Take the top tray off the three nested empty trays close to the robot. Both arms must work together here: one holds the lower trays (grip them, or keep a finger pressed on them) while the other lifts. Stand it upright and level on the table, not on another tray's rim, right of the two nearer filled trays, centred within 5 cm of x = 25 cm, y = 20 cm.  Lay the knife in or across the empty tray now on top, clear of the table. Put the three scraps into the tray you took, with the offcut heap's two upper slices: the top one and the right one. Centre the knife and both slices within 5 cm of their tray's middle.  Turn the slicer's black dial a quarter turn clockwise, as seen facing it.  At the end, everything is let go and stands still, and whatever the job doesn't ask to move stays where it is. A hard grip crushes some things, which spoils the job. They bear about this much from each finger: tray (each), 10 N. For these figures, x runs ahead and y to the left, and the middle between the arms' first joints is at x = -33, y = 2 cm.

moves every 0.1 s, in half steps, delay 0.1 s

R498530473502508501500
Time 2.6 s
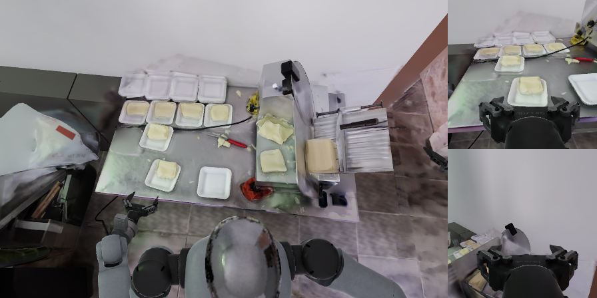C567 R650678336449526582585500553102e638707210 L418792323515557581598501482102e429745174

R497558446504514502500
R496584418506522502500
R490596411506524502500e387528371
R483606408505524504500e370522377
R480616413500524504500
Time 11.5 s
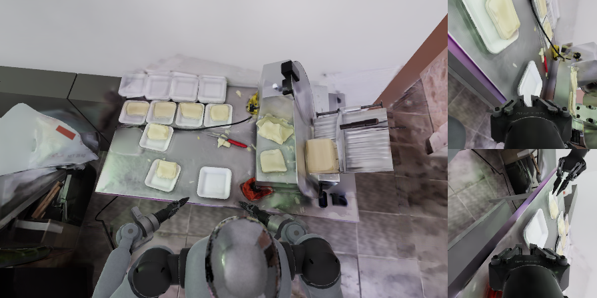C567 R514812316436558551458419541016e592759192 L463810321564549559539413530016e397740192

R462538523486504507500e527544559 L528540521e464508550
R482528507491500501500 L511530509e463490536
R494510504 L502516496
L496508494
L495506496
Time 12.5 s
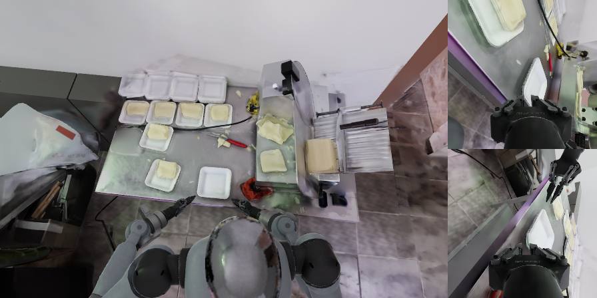C567 R509817319436559549462420547016e593766200 L467815323564549559538413531016e392742199

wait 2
L507510505
L512518512
L511518515e473498538
L510514513e465488542
L509508508
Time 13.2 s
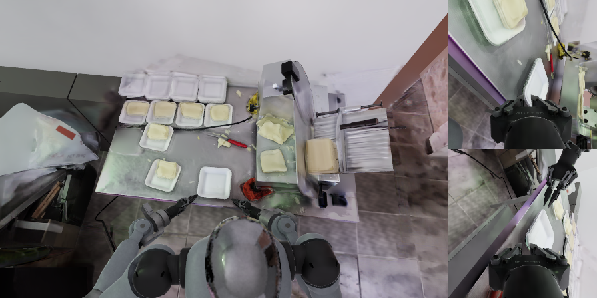C567 R509817319436559549462420547016e593766200 L469818326564550559538413531016e390743203

L510502507
L507502509
L507500509e484496522
L504500506e483492519
hold
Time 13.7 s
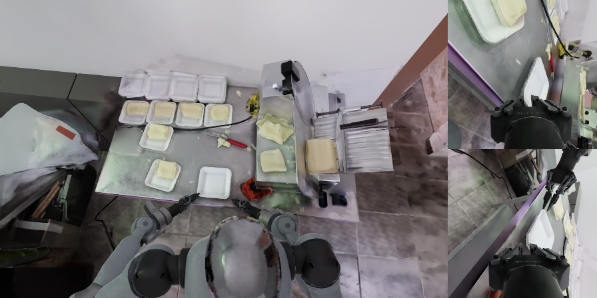C567 R509817319436559549462420547016e593766200 L471818328564550559538413532016e387743208

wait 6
L500502500
L501504503
L503500503
L505496504e488492512
L506490502e486490513
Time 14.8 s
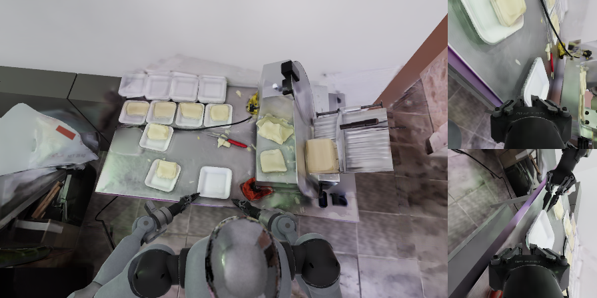C567 R509817319436559549462420547016e593766200 L471818328564549559538413532016e386743209

L506486501
L507488503
L508488508
L511490511
L515496511
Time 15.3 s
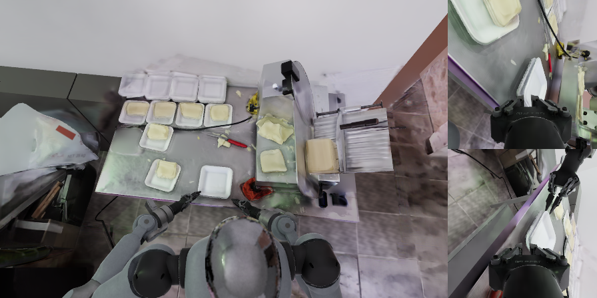C567 R509817319436559549462420547016e593766200 L473815330564549559538413531016e385742211

L510498507
L504500502
hold
hold
R488510512
R476522525
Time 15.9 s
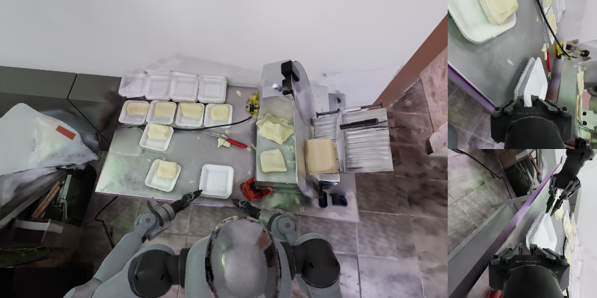C567 R508818320436560548461420547016e593768202 L474815331564549559538413531016e385744211

R474524526e498528534
R476520520e508520532
R478516515
R478512515
R486502512500502500492
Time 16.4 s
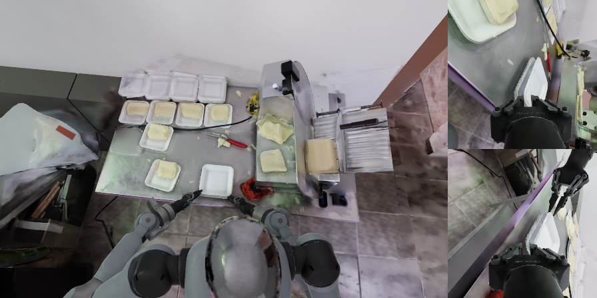C567 R503823325436560548461420547016e592773208 L474815331564549559538413531016e385744212

R495496507500502500492e517504516
R498494504502500501494e526500515 L499504497500500500490e493494506
R499496502 L497508497500500500490e493494506
R497496501 L496508498500502500495
L498504499
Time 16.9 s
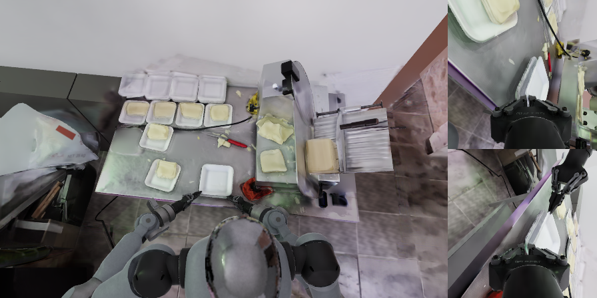C567 R502822325436559549462420547008e594774210 L474816330564549559538413531006e385743212

hold
hold
L498500499499500502507
hold
hold
hold
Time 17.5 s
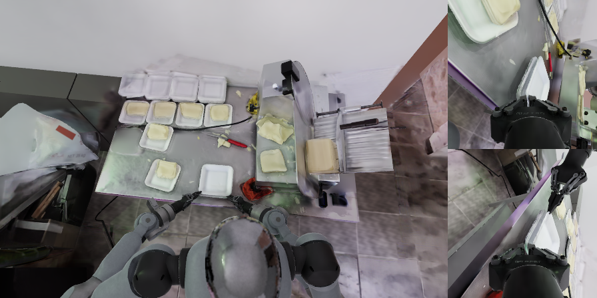C567 R502822326436559549462420547008e594774210 L474816330564550558539413531006e384742213

hold
L500484500
L500468500
L486464522503504499500
L473472543503510499500
Re512498507 L448486571502514501500
Re514498508 L434498587501516503500
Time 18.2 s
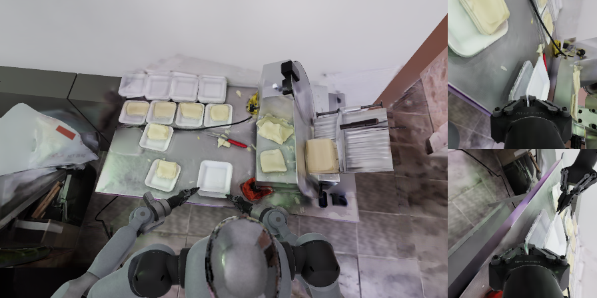C567 R502822326436559549462420547008e594774211 L470810337569549553540413528006e380740221

L427504595501516503500e472498601
L428506593500516500500e480502602
L422508595499516502500
L425508594499516502500
R501502498500500500508 L416510595500516504500
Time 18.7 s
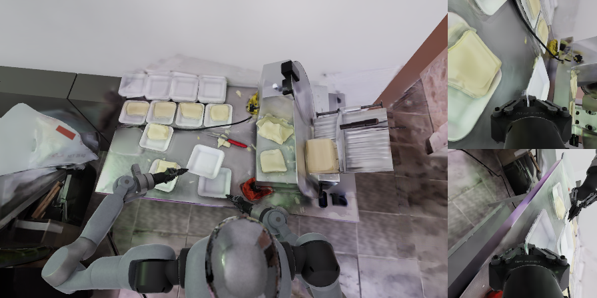C567 R502822326436559549462420546008e596773211 L455809359577548542544412520005e375737248

R501502498500500500508 L413512596498520504500e500348718
R513490490498500499506 L388510613498522506500e538330758
R526478481 L357506637501524509500e588320803
R533462484504498500500 L334520634504522517500e603346783
R534454486508498501500 L308528638507518525500e611374754
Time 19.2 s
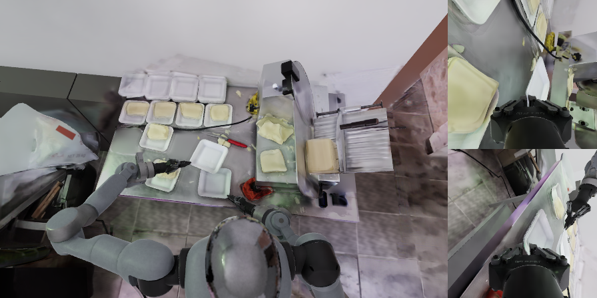C567 R506818323436559549462420546015e600770209 L462815366587539530535408520005e377725278

R536442492511496500500 L300518632513512532500e602394704
R535438493513494499500e553456488 L317508618516508533500e587420652
R536434498515494500500 L360496593516506529500e565448597
R536436496513496501500 L427502549509502519500e537482546
R532446496513496501500 L481512509501500507500
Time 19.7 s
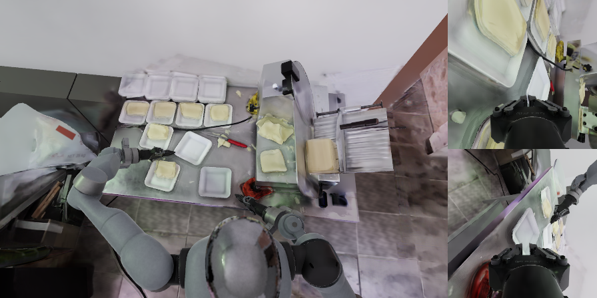C567 R514804322433553552461415537015e609761206 L438820382583548528547413514005e390715305

R526456496511496500500 L497508497
R514478497
R504492500 Le508498508
Le508498508
hold
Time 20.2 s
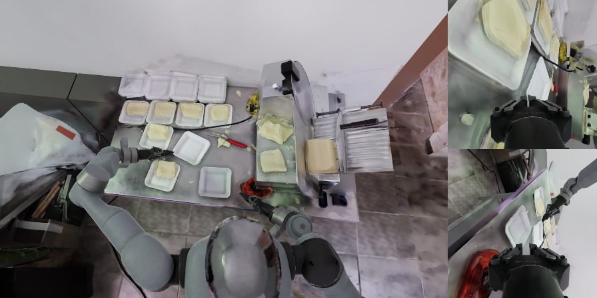C567 R518797322432550554461413531015e614755203 L437822382582550528548413514005e392715306

hold
hold
L499500502501500498514
L499502502
L500506500500500500506
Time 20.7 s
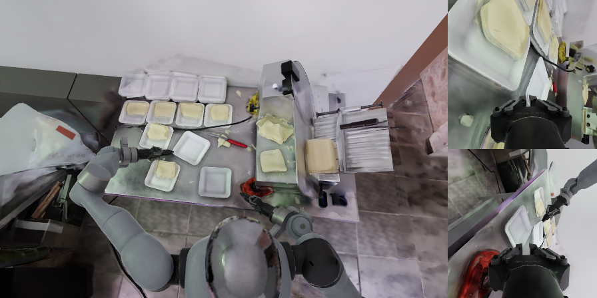C567 R518797322432550554461413531015e614755203 L437822382582550528548413513016e392715307

L503504499e513496514
L485492494e507486509
L467480486
L500472496492490509500
L550470506485482515500
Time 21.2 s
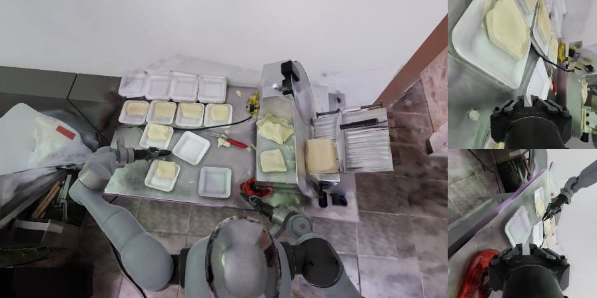C567 R518797321432550554461413531015e614755203 L432820382580552529550415515015e392711307

L610458508479480513505
L624468501475478518505
L633466500475478518507e440522422
L633468500474478519500e413660378
L624462516475468524506e444726396
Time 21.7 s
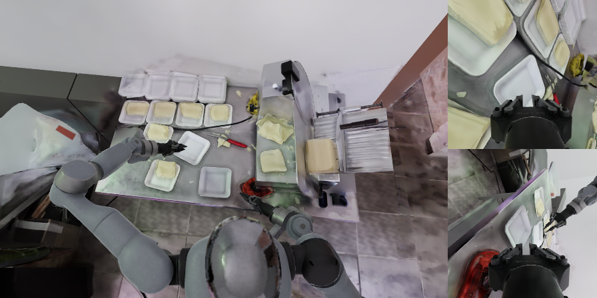C567 R518797321432550554461413531015e614755203 L457816384563571531558430541022e388701302

L634440533471460531500e505748441
L632442537464450539505e558722501
L633454531456438542500e609694555
L647464517450434540505e659660596
L660482501448436534500e701620621
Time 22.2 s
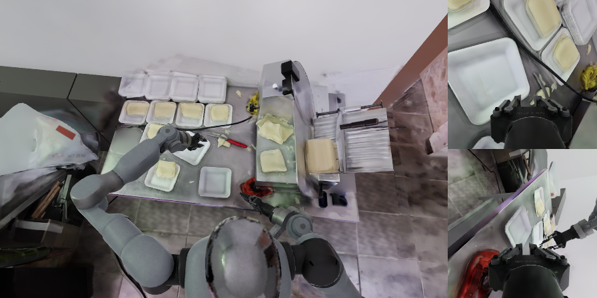C567 R518797321432550554461413531015e614755203 L482814393533589531560455566029e398729304

L663498496453446528505e719570620
L642510504465460522500e705514596
L575518519478470521500
L549516519483478519500
L518512510491488511500
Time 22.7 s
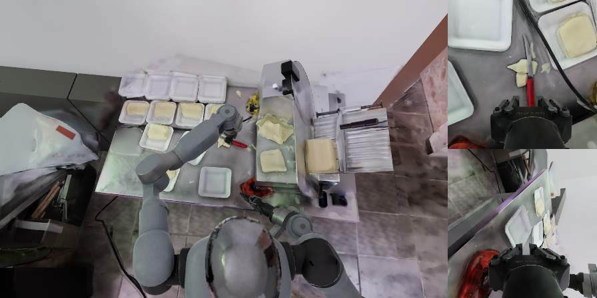C567 R518797321432550554461413531015e614755203 L513814393505599509539490592033e437739324

L501506507498496504500
L489506504
hold
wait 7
L502526505
L505550513500498500500
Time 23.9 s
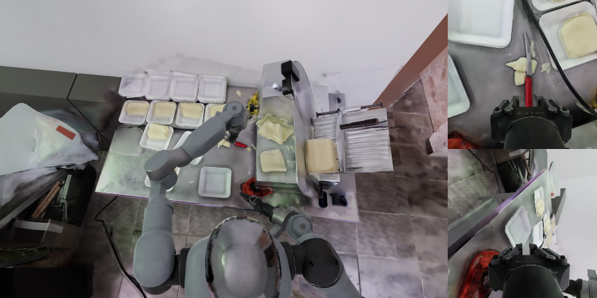C567 R518797321432550554461413531015e614755203 L514816395504600509538490592033e444738326

L501554507
L496542505
L497520503500498500477
L498506499498500499477
L501498503500500500484
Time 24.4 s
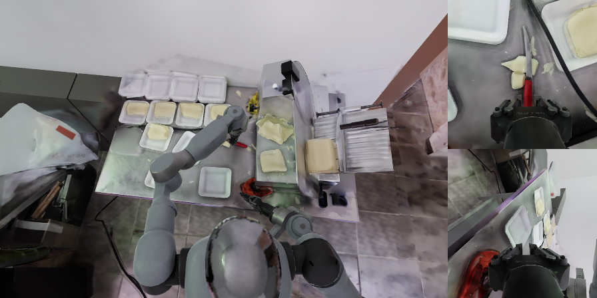C567 R518797321432550554461413531015e614755203 L514825396503600508537491593018e447741325

L501498503500500500493
L500498500500500500493
L500498500500500500493
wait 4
L500472500
L500446500
L497436486
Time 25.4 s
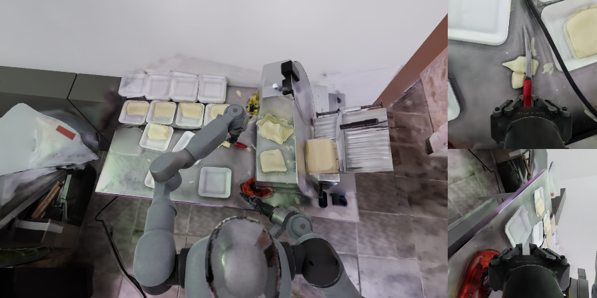C567 R518797321432550554461413531015e614755203 L514820396503600508537492593018e444740325

L493442466
L485466433501504498490
L483486408501506498490
L477502390499508497490
L480500389499510497490
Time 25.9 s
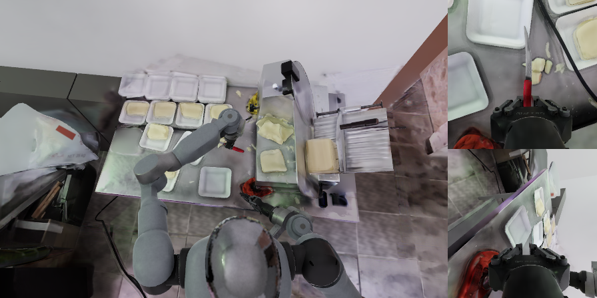C567 R518797321432550554461413531015e614755203 L508813379504600508537491592018e430739322

L479498391499508497504
L481498392501508498490
L477500390501508498493
L477498390499508497493
L478500395499506497493
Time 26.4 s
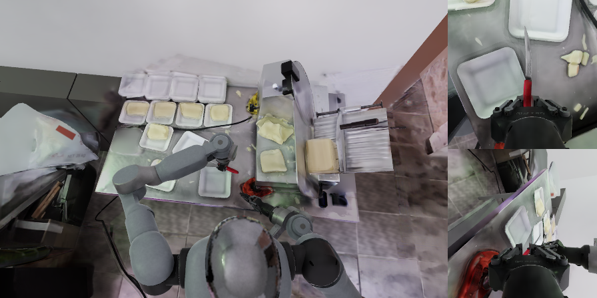C567 R518797321432550554461413531015e614755203 L501813353506600507541491591018e413741313

L478502399499506497490
L488514432
L497526466
L500518489
L499506497
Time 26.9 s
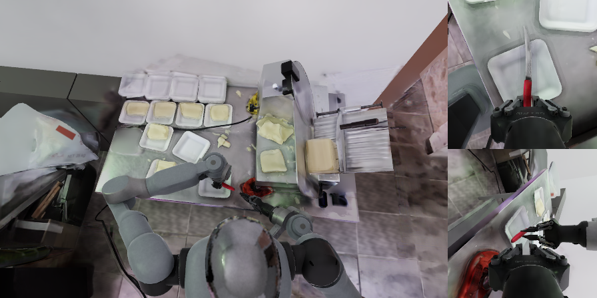C567 R518797321432550554461413531015e614755203 L498816338507600506544491590018e405744306

hold
hold
L500500500500500500504
L500512500
L500526500500500500490
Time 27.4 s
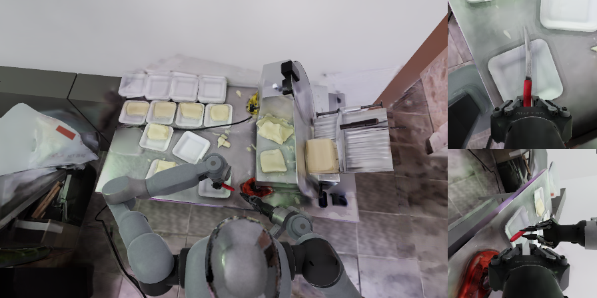C567 R518797321432550554461413531015e614755203 L498817338507600507543491590018e405745306

L500520500500500500514
L498508499499500502509
L499502502502502501506
hold
hold
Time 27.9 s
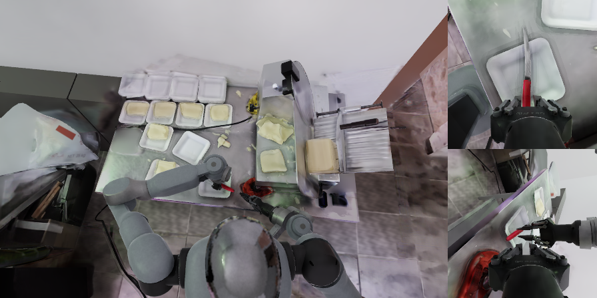C567 R518797321432550554461413531015e614755203 L497819338507600507544491589027e405745306

hold
L500472504
L501442507
L510450554499500502500
L510480593499500506500
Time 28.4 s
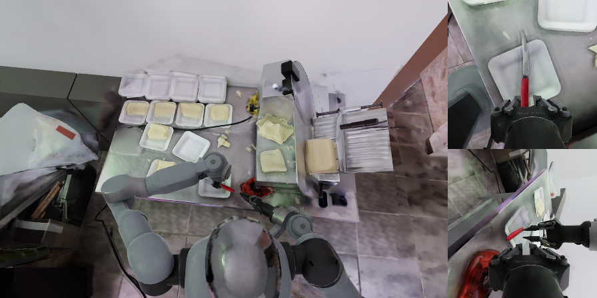C567 R518797321432550554461413531015e614755203 L499812342507600506545492589027e408741310

L510502619498500510508
L507510625498500510508
L508512629498500510511
L507514627498498510507
L506512624499498508508
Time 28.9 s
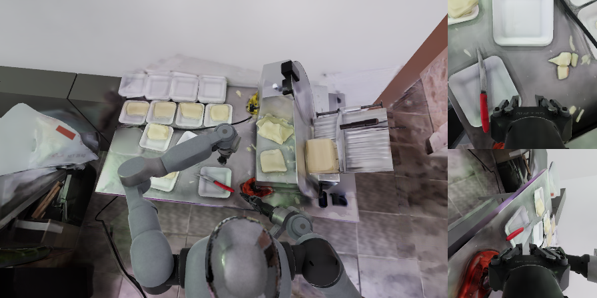C567 R518797321432550554461413531015e614755203 L503813372499600505549496587038e424735322

L503512621497498507505
L501510600497496507506
L500506582499496506500e574500514
L495504543e540506504
L496504509
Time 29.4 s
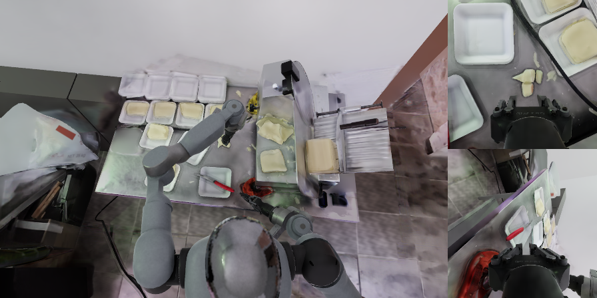C567 R518797321432550554461413531015e614755203 L505815394494600504549499587045e442732328

L496502500
hold
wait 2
L498528499498496499500
L497554501500494500500
L494558499
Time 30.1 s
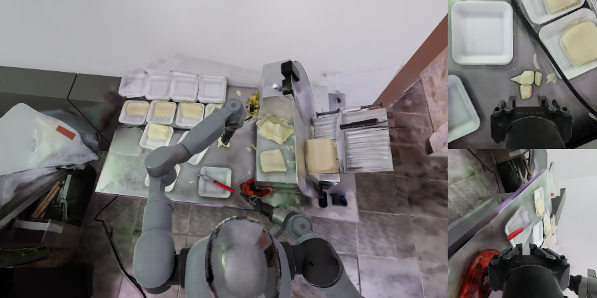C567 R518797321432550554461413531015e614755203 L504818394494600504547500588046e444734328

L495542502
L497520503500500500477
L499508502500500500477e504512495
L499500502500500500484e502510496
L503500499500500500494
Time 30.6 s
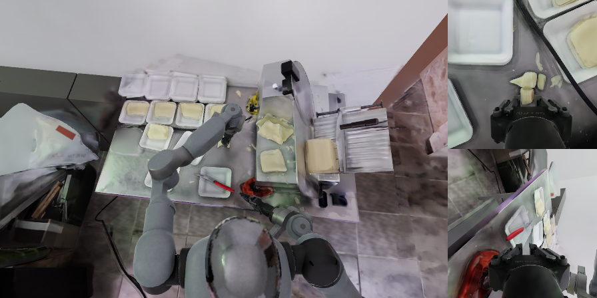C567 R518797321432550554461413531015e614755203 L503825394494600503546500589029e445737327

L500500500500500500494
L500500500500500500494
L502500501500500500504
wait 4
L500472500
L498444499
L479442498503522499500
L461458490503544499500
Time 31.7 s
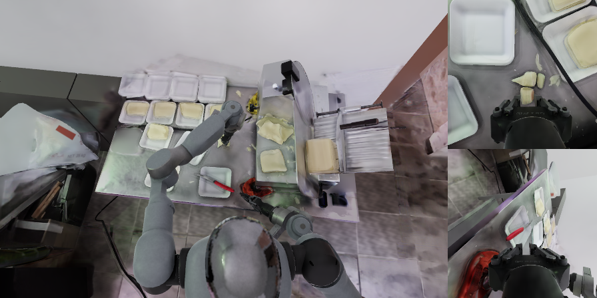C567 R518797321432550554461413531015e614755203 L502817394494600504552499585029e440736326

L439482480503560499500
L434492476504572500500
L429500474504576500500
L434500472504578500500
L431500473504576500500
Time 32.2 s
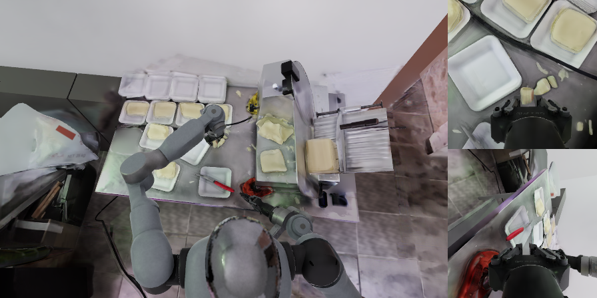C567 R518797321432550554461413531015e614755203 L485815389500600509593497537029e420729322

L429498474504576500500
L429498474504576500500
L427498473504576500500e507166534
L404498470503584503500e556158531
L356506465501594507500e552222505
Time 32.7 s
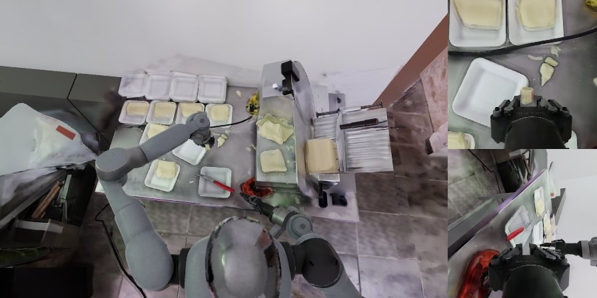C567 R518797321432550554461413531015e614755203 L481816386510598514598493480029e409707320

L344516464498570510500e546302494
L359524459493546510500e540368493
L399516468492524508500e526428496
L455506489498504506500
hold
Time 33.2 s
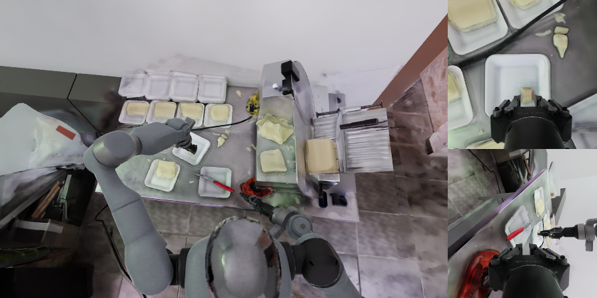C567 R518797321432550554461413531015e614755203 L461819381510599510587496451029e416680322

hold
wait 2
L500508500
L500518500
L498524499e533496514
L497522501e541488515
